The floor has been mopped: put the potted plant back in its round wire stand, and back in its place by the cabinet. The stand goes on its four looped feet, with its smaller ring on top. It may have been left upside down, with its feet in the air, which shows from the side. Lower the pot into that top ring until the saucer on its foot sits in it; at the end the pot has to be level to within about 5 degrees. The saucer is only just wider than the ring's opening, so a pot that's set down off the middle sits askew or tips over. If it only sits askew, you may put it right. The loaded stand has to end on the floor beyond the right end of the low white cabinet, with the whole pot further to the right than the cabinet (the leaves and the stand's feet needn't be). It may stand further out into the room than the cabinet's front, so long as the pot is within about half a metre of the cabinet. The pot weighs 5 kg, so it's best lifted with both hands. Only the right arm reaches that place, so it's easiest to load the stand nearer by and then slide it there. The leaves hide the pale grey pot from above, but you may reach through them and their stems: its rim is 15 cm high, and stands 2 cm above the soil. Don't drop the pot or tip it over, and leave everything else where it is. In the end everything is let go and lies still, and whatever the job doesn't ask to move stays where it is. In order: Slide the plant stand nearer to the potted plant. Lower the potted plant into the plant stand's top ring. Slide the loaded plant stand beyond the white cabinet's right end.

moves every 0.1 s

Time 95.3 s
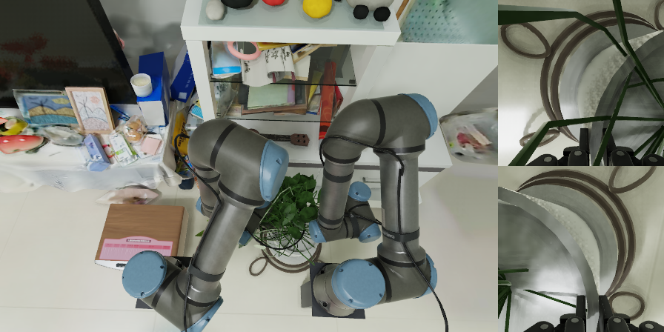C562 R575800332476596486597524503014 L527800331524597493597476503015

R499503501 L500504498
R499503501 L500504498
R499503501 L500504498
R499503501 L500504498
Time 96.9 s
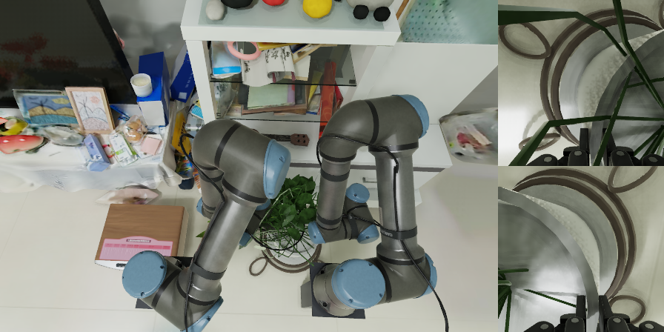C562 R575803332476596486597524503014 L527804331524597493597476503015

L500501498
L500501498
L500501498
L500501498
L500501498
L500501498
L500501498
L500501498
L500501498
L500501498
L500501498
R499500501500500500526 L500501498499500500525
R499500501500500500526 L500501498499500500525
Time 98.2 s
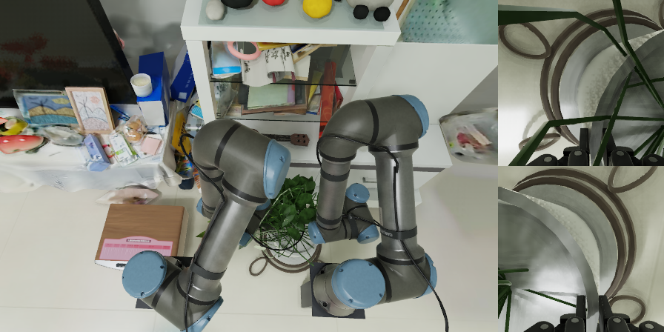C562 R575803332476596486597524502019 L528804331525597493597476503019

R499500501500500500526 L500501498499500500525
R501501500500500500516 L498501497499500500517
L498501497499500500505
L498501497
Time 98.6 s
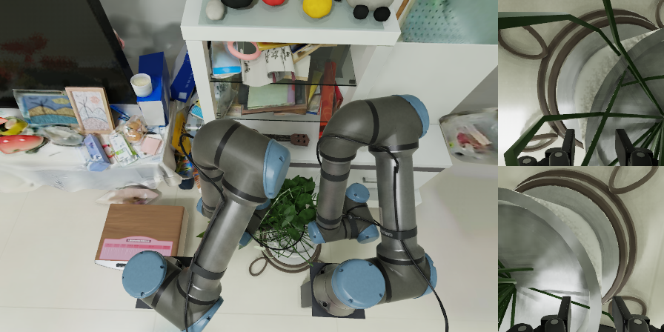C562 R575803332476596486597525502040 L528803331525596493597475503039

L498502497
L498502497
L498502498
L498502498
L498502498
L498502498
R500494500 L498496498
R500488500 L498489498
R500482500 L499483499
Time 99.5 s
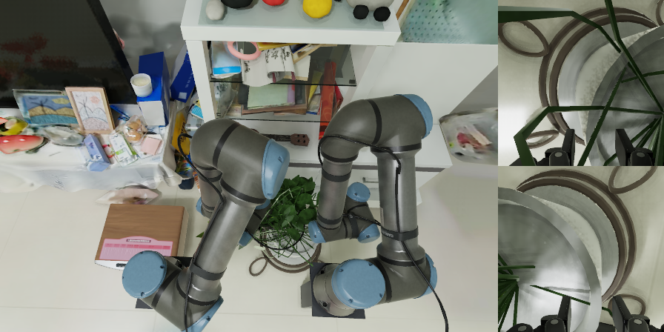C562 R575801332476596486597525502040 L528801331525597492597475504039

R500482500 L500483500
R500482500 L500483500
R500483500 L500483500
R500483500 L500482500
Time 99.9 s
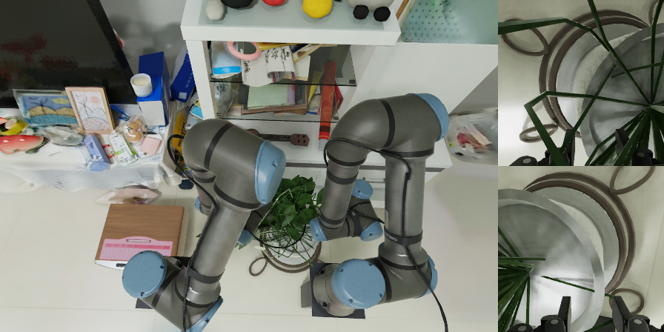C562 R575795332476596486597525502040 L528795331525597492597475504039

R500486500 L500486500
R500491500 L500492500
R500497499 L500498499
L500499499
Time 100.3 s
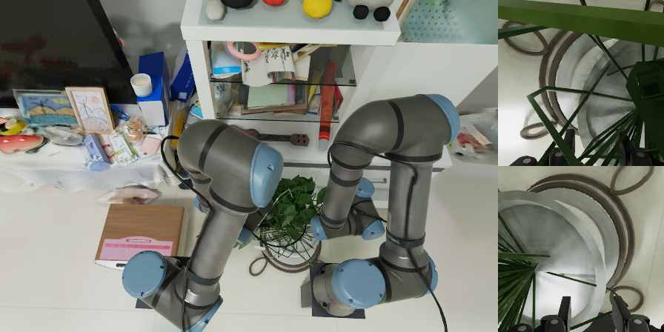C562 R575792332476596486597525503040 L528793331525597492597475504039

hold
hold
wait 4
L496498505500499501500
L486492517500495501500
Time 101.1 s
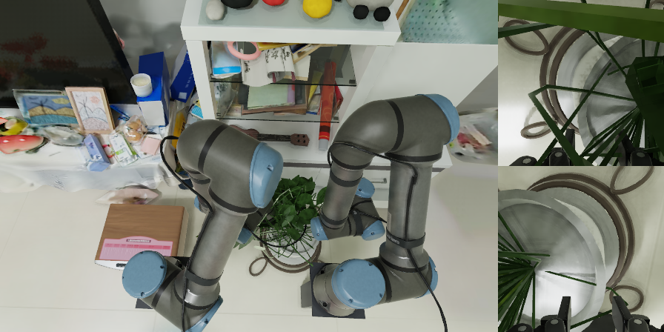C562 R575792332476596486597525503040 L527792331524597492597476504039

L470483534500489502500
L452475548499482503500
L435468555498477504500
L420464556497473505500
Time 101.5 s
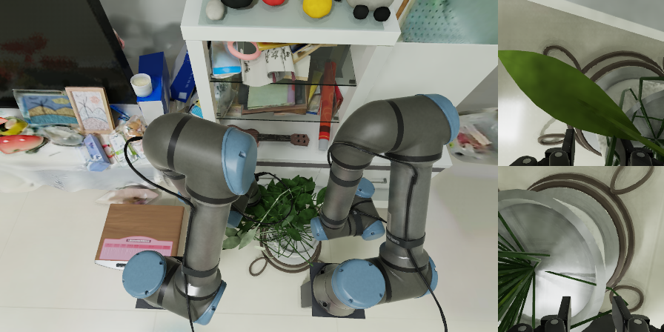C562 R575792332476596486597525503040 L509783348522597496594480527039

L408461550497471505500
L401461539497470505500
L398461525496469505500
L401464512496470504500
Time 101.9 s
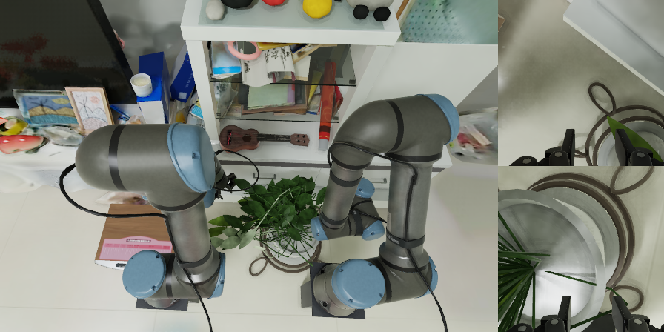C562 R575792332476596486597525502040 L473769360517599499579488560039

L409468501495472503500
L422474492496475502500
L437479488496479502500
L454485487497483502500
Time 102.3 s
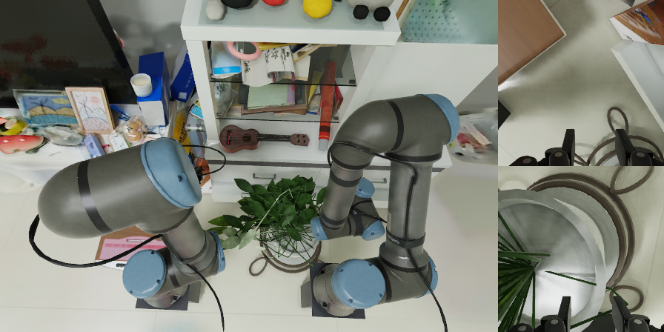C562 R575792332476596486597525502040 L446760358514599498557493582039

L472491491498490501500
L488496495499495500500
L497499498
hold
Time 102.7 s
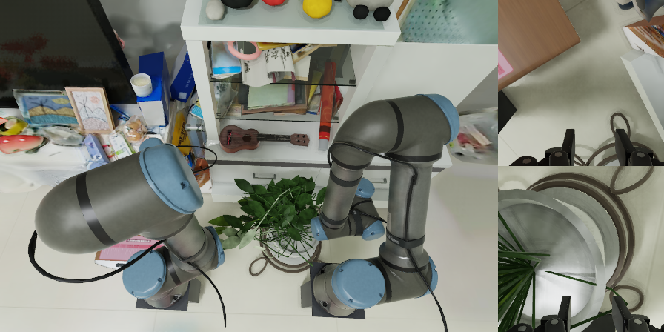C562 R575792332476596486597525502040 L441758356514599498552495585039

hold
hold
L495500501500498500500
L480501503500494501500
L459501504499488501500
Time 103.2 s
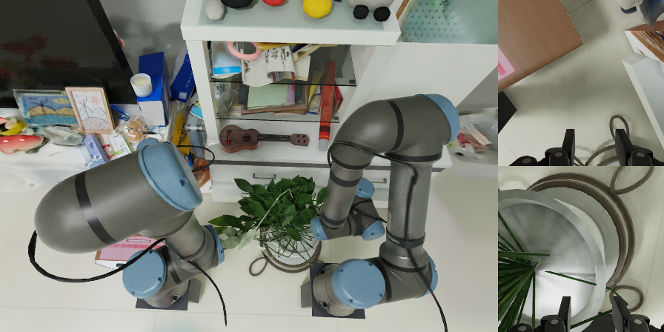C562 R575792332476596486597525502040 L437758356514599498548495588039

L436502502498481502500
L420502497497476502500
L409502487497472502500
L404502477496471502500
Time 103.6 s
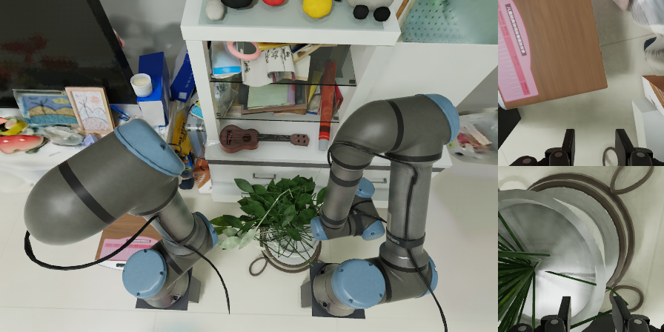C562 R575792332476596486597525502040 L409759354512599499520499598039

L404502466496470501500
L411503458496471501500
L422503453497473501500
L437503454497477501500
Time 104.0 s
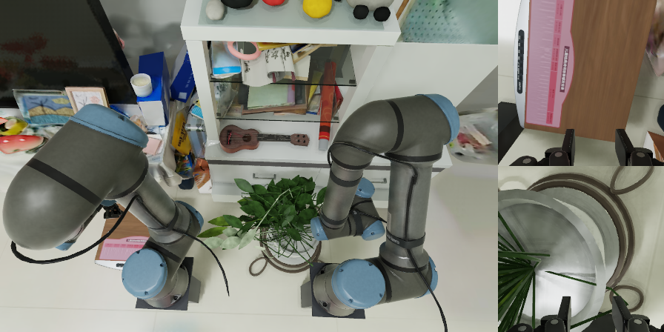C562 R575792332476596486597525502040 L379760338511599498484503599039

L452502461497482500500
L470501474498489500500
L487500488499495500500
L497500497
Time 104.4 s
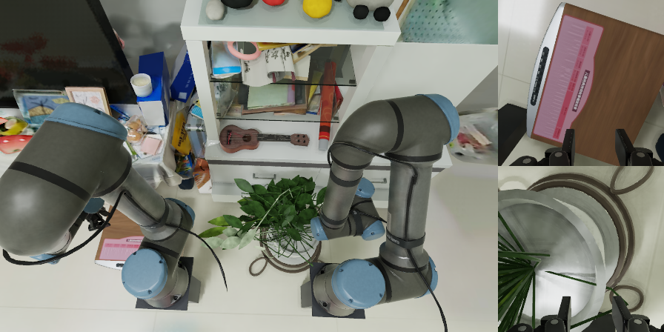C562 R575792332476596486597525502040 L369760330511599498471505596039

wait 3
R497500502500498500500
R489502506500492499500
R477504512500482499500
R464505516500473498500
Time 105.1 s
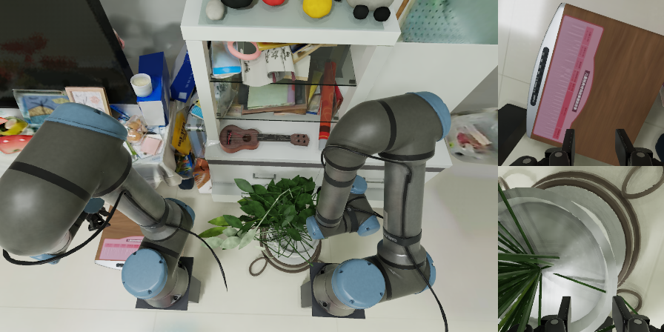C562 R570793334479596482596524515040 L369760330511599498471505596039

R452505518500465498500
R440504517500460498500
R430502514500456498500
R423499507499454498500
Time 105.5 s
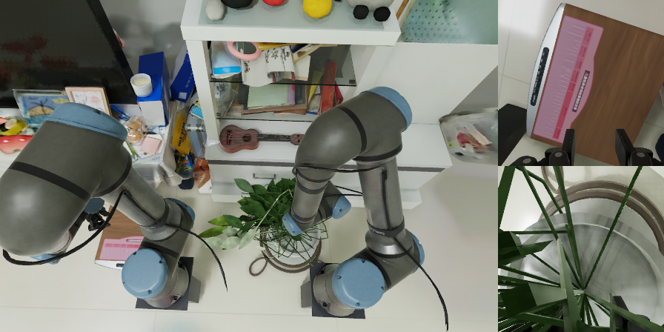C562 R548794339493596475577521560040 L369760330511599498471505596039

R419496499499452497500
R419494491499453497500
R422492484499456498500
R430491480499461498500
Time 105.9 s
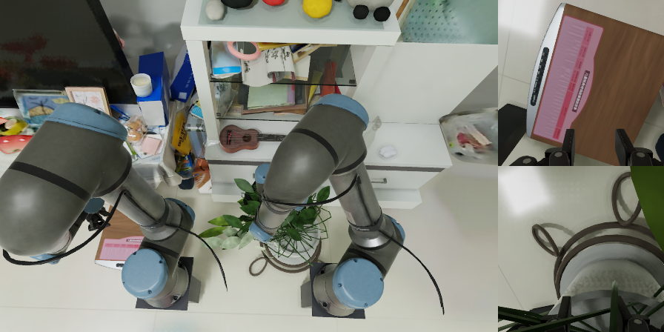C562 R520792335512596474533521592040 L369760330511599498471505596039

R441491478499466498500
R456492480500474499500
R473494486499484499500
R488497494500493500500
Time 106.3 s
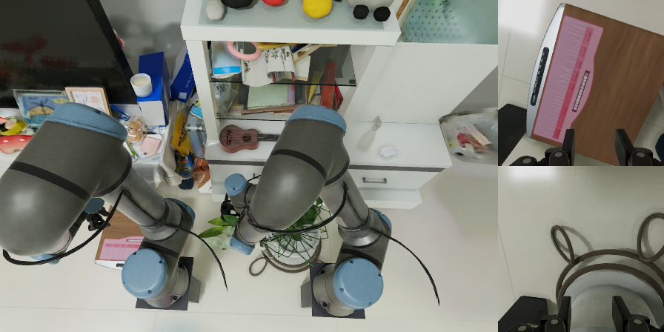C562 R506790329520595478505521598040 L369760330511599498471505596039

R496499499
hold
hold
hold
hold
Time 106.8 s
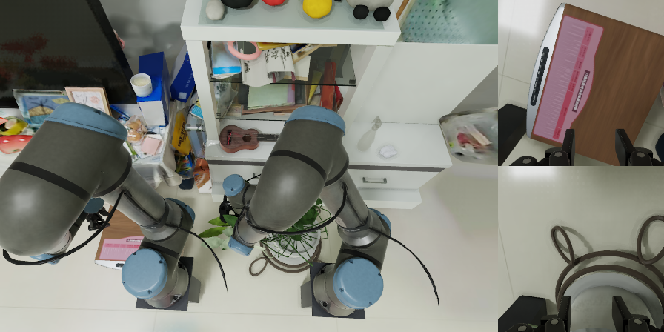C562 R505790328520596479504521598040 L369760330511599498471505596039

R500506501500500500520
R500512501500500500520
R500517500500500500519
R500518500500500500506
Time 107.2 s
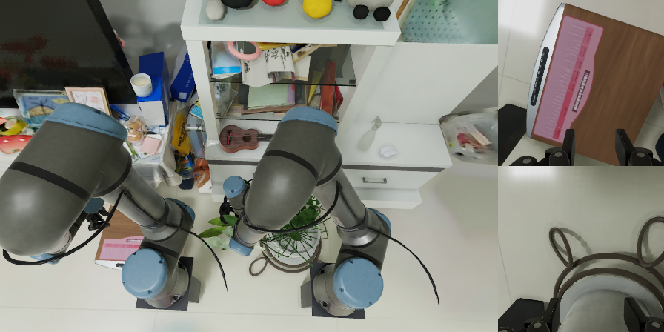C562 R505793329520596479504521598060 L369760330511599498471505596039

R500518500
R500518500
R500516500
R501517500
